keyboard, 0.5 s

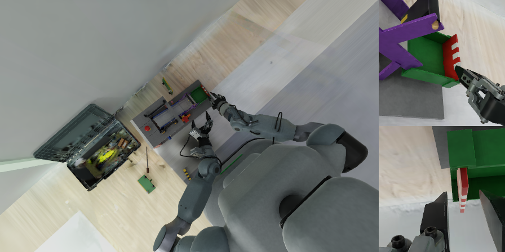R 121 1184 260, -46 65 61, -80 0 -60, 25. L 56 1070 120, -13 44 89, 65 -64 41, 101. Camera 1283, 0 100 6, 100 0 0

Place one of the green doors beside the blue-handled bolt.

R> d9 r11 s11 L> a20 r1 s60 k7 e11 j7
